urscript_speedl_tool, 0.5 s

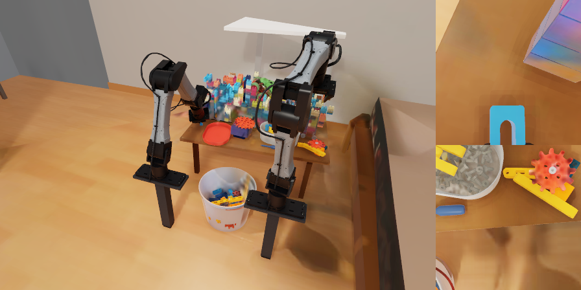R 338 395 877, 16 88 45, 94 0 -34, 98. L -90 686 1211, 7 79 61, 99 -12 3, 14. Camera 998, 0 57 82, 100 0 0

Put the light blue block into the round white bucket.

speedl(in_tool([0.000, 0.000, 0.000, 0.00, 0.00, 0.00]), a=5) # right
rq_move(0) # right
speedl(in_tool([0.019, 0.026, -0.160, -0.14, -0.02, 0.36]), a=5) # left
rq_move(255) # left
